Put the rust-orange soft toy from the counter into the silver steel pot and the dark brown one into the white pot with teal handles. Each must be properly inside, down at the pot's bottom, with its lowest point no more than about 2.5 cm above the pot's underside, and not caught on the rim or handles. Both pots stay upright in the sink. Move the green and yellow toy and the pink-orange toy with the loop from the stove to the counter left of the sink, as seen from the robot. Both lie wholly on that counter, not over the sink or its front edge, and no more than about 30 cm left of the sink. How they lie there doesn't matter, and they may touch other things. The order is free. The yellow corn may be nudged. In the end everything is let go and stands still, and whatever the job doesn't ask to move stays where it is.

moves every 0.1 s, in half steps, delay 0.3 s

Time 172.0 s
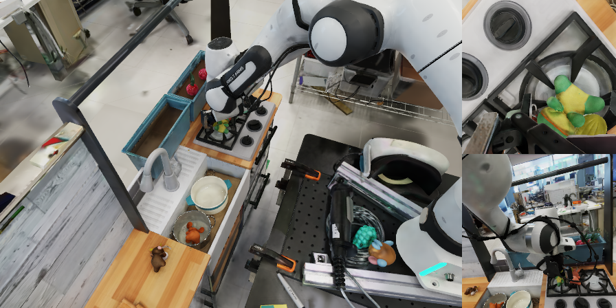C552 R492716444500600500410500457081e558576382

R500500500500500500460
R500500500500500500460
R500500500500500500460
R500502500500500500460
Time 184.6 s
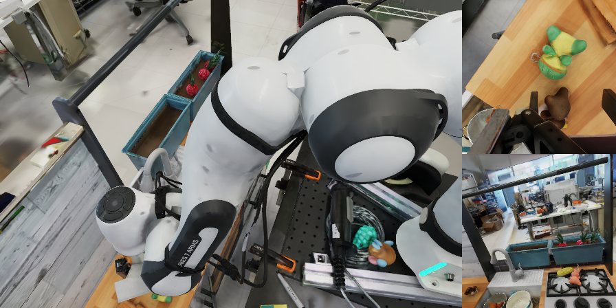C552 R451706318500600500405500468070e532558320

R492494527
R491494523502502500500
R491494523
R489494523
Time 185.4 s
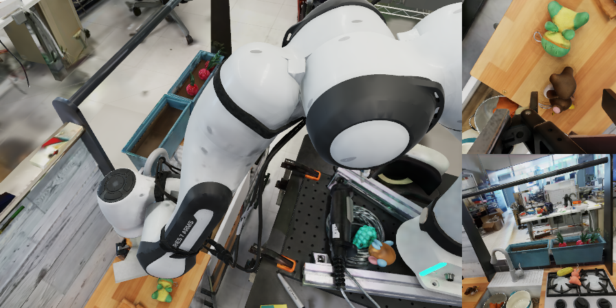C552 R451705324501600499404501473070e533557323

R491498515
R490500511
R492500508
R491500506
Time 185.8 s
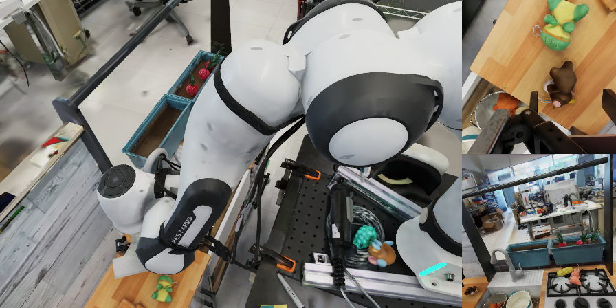C552 R450704326501600499404500474070e533557324

R493500506
R495502503
R496504501
R498504499
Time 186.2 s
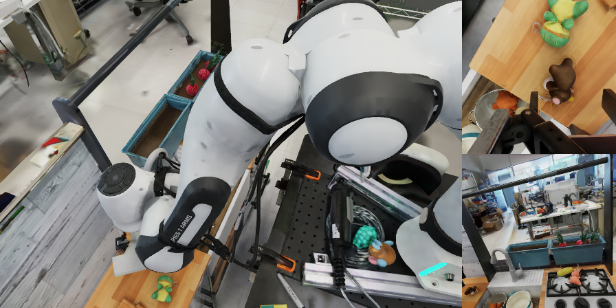C552 R450704327500600500404500473070e533557324

R500504498
R500504498
R498504500
R498504500
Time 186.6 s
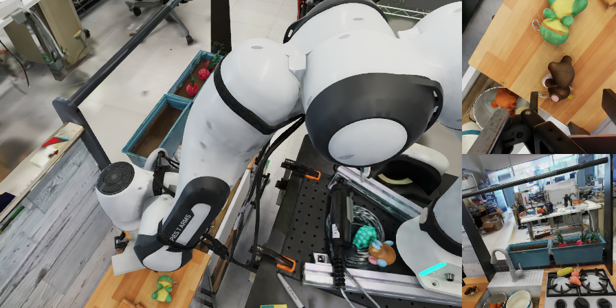C552 R449704327500600500404500472070e533557324

R498504500
R498504500
hold
hold
hold
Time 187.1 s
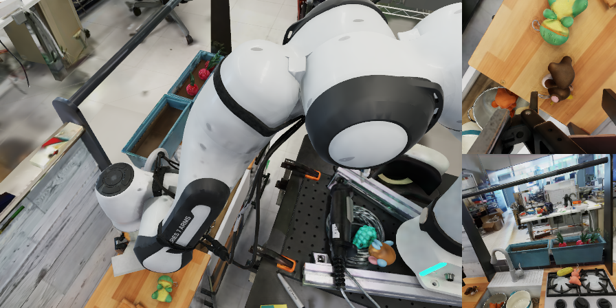C552 R449704327500600500404500472070e533557323

hold
hold
R502512500500506500495
R502526501500510500495
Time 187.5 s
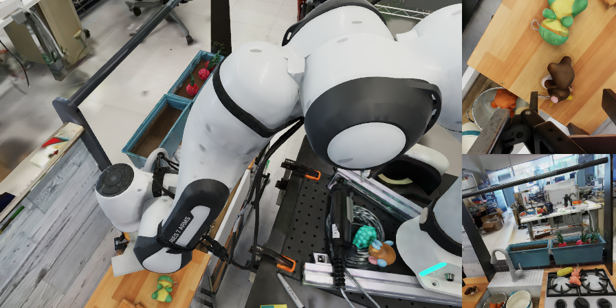C552 R449704327500600500404500472070e532558323

R502548501500514500500
R500560502500518500500
R498552500500516502500
R492550500501510504500
R489544499501506506500
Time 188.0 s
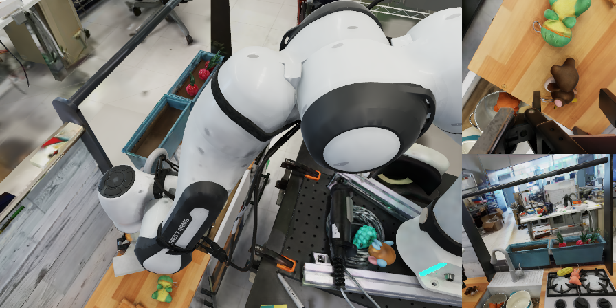C552 R450708327502600500403501476065e532559323

R487538499501504506500
R487528499501504506500
R487524499501504506500
R490520501501504506500
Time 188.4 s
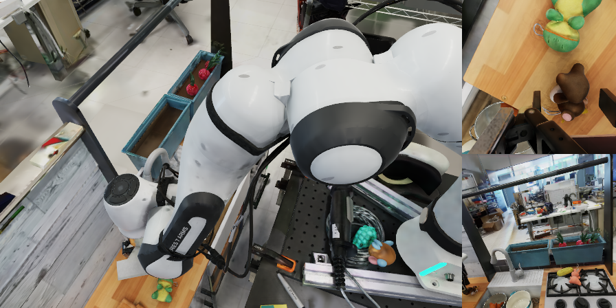C552 R451716327503600499402502480065e530565323

R490520501501504506500
R492520500501504504500
R492522500
R490522501
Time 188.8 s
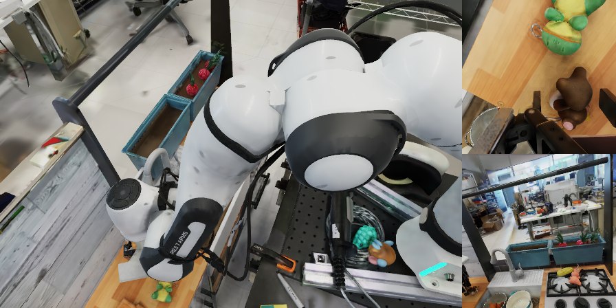C552 R451719327502600499402502480065e529568323

R492516500
R492510500501502506500
R492506500501502506500
R492502500501502506500
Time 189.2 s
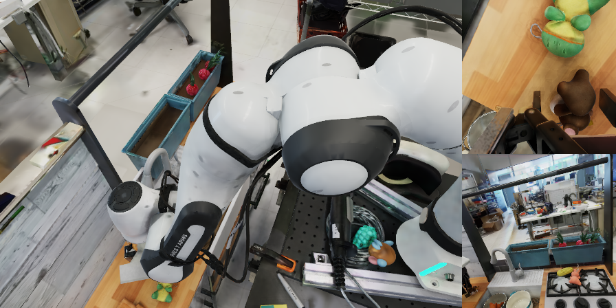C552 R451721327503600499402502480065e528570323

R492502500
R492502500
R496502499
hold
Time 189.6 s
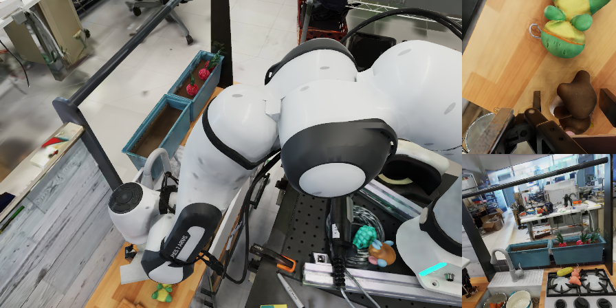C552 R451722327502600499402502480065e528571323

hold
hold
hold
hold
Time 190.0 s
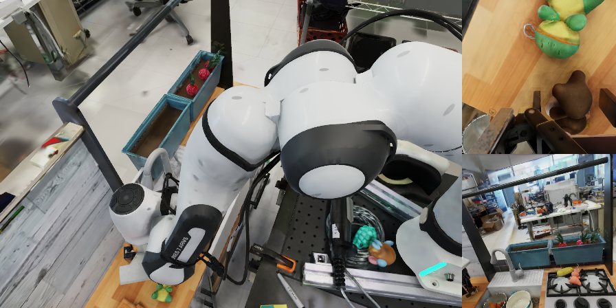C552 R450722327500600499402500481065e528572323

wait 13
R500496500500500500460
R500496500500500500460
R500496500500502498460
R502498500500502498460
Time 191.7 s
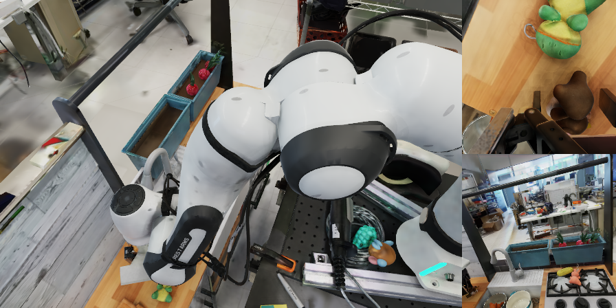C552 R450723327500600500402500481063e528572323

R502500500500500498460
R502500501500500498466
R502500501500500498472
R502500500500500498472
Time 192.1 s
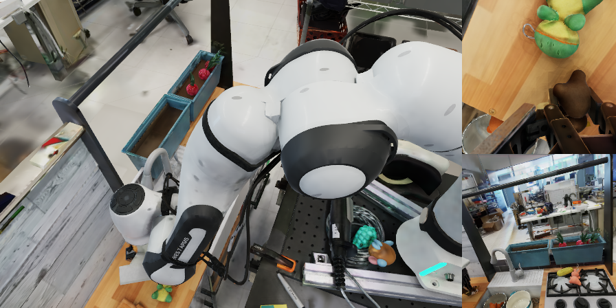C552 R450722327500600500402500481031e528572323

R502480500500500498472
R502460500
R502438500
R504424501
R506428500
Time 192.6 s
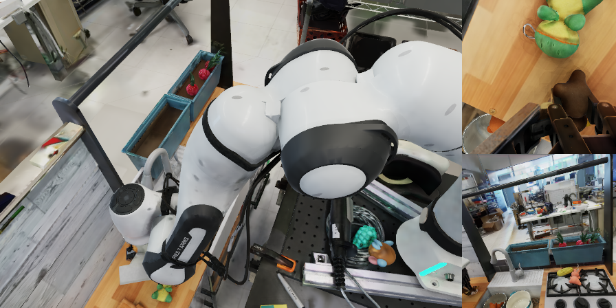C552 R449721327500600500402500481028e529570323

R510436499
R510460499
R510478499
R508494500
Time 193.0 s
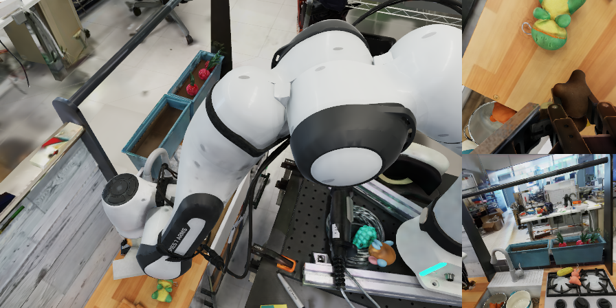C552 R449711327500600500402500481028e530563323

R506500499
hold
hold
hold
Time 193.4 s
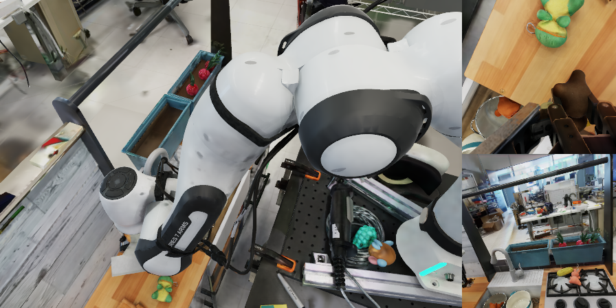C552 R450708327500600500402500482028e531560323

hold
R506500517
R517500535
R529500559500496500490
R540498574
R542498584499494502490
R543498586499492504490
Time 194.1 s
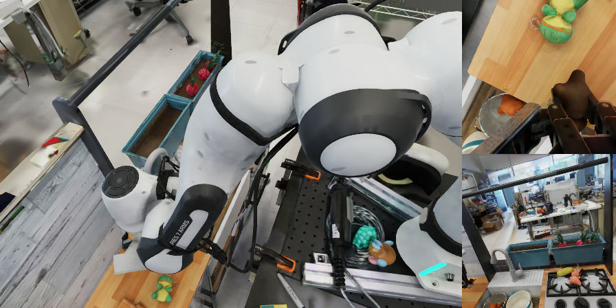C552 R452709331502600501402502482028e532559324

R542498584499492504490
R541498580497490505490
R541498578497490505490
R541498578498490507490
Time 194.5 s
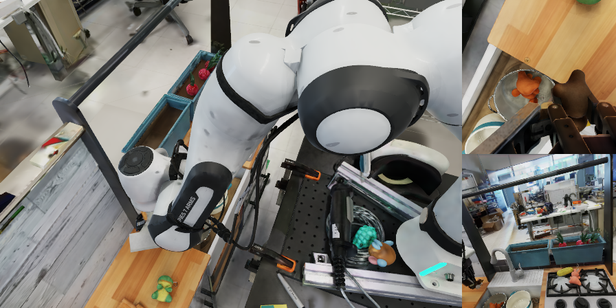C552 R458709343503600501402503481028e533557329

R539498579498490507490
R538498577500490506490
R538496575499490504490
R536496575497488505490
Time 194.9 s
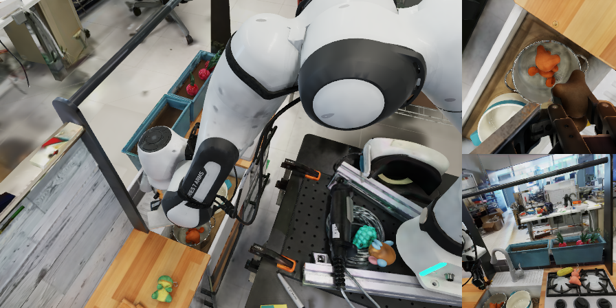C552 R466709358503600501403503478028e536555337

R536496575498488507490
R534498578498490507490
R536502577498490507490
R534506578500490506490
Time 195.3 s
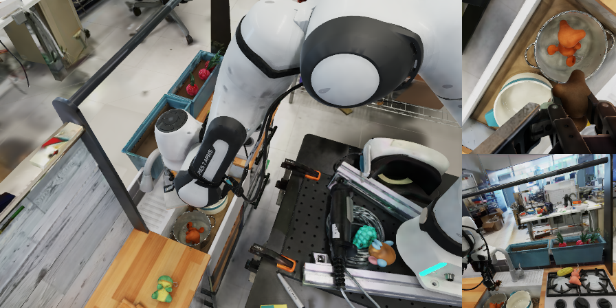C552 R472709368503600501403503475028e538554343

R528524569500490506490
R524542562500492506490
R513568544498492507490
R501592529498494507490
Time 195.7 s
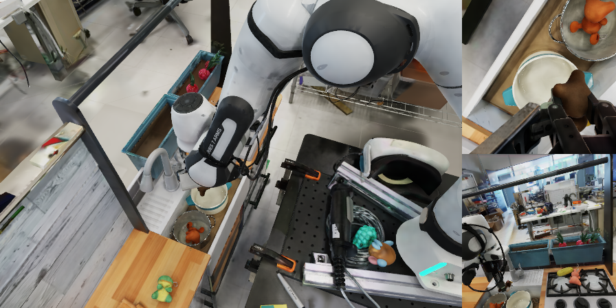C552 R479709381503600500404503472028e541554350

R487610516500494508490
R478616510500496508490
R473594507500496508490
R471586509500496508490
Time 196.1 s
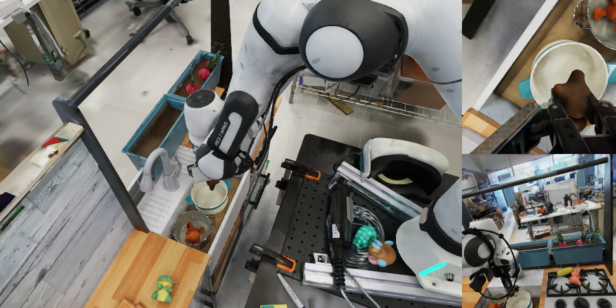C552 R486717388504600500404504471028e541559355

R470576512500496508490
R472570511500496508490
R474558511500496508490
R475554508500496508490
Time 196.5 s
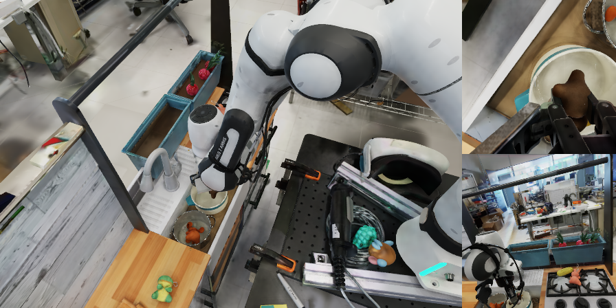C552 R486727387504600499405503470028e539567357

R477548508500498508490
R477546508500498508490
R479544507500498508490
R479540507500498508490
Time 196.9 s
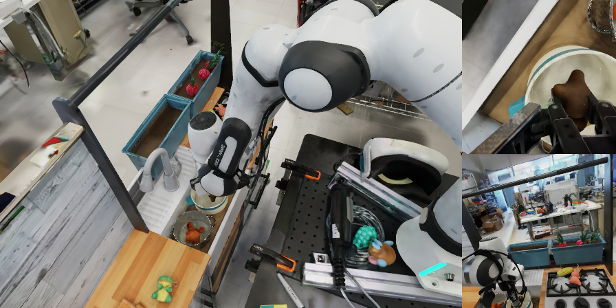C552 R485733388504600499405503470027e538573357

R479540507500498508490
R481540507500498508490
R481538507500498508490
R481534507500498508490
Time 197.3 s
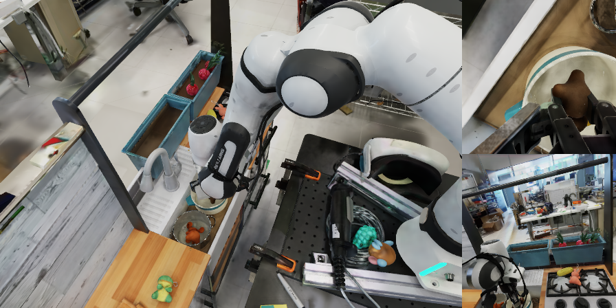C552 R485737388503600500405503470027e537576358

R481528507500498506490
R481524507500498506490
R483520506500498506490
R484520504500498506490
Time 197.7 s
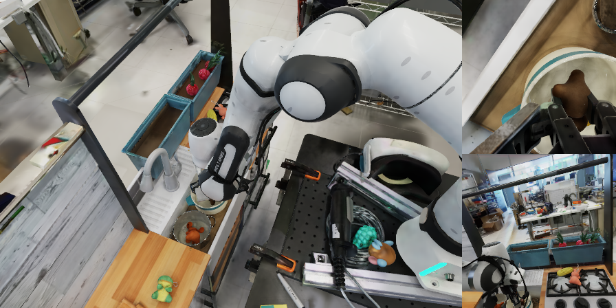C552 R484739388503600500405503470027e537578358

R486520503500498506490
R488518503500498506490
R490514502
R495508503
